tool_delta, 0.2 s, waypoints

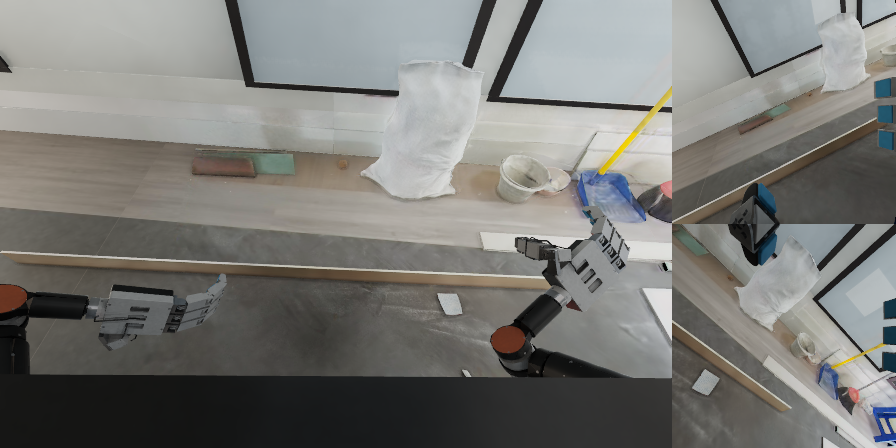R 509 656 424, -10 74 66, -99 -2 -13, 142, tips -101 -34 150, -164 -200 127, -135 -219 125, -105 -237 123. L -431 748 333, -28 38 88, 96 6 28, 144, tips -104 35 147, -157 205 127, -127 222 126, -95 235 127. Base. Camera 1324, 0 81 59, 100 0 0

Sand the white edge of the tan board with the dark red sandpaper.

R500500500 B509505498
